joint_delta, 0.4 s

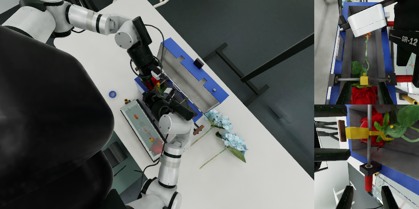R joints -34 -24 28 -106 -66 72 -53, 267 51 215, -7 76 -64, 7 -64 -77, 42. L joints -50 63 -45 -105 91 51 136, 349 98 233, 6 -64 -77, -99 -10 1, 39. Camera 202 -124 894, 12 18 -98, 82 -58 0

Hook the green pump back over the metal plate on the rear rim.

R503479483478482516507501 L505530518481525509507501
